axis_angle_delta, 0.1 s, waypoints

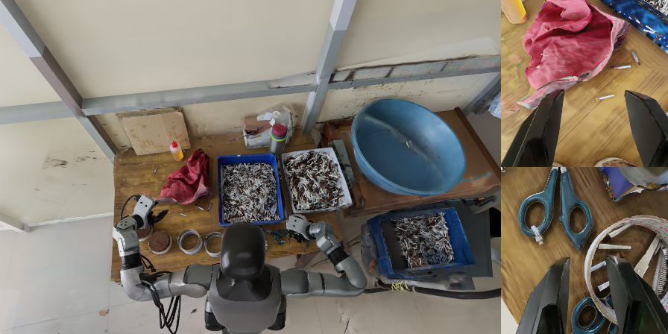R 220 -177 33, 20 46 -86, 95 -31 5, 25. L 250 325 143, 68 -45 -57, -54 -84 1, 47. Camera -121 1 1166, 48 1 -88, 5 -100 2

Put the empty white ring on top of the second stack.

right position: 0.1 0.0 -0.5; rotation: 0.18 -0.96 0.20 0.3; gripper: 2.2
left position: 0.0 0.0 0.0; rotation: 0.10 0.46 -0.88 0.1; gripper: 4.7
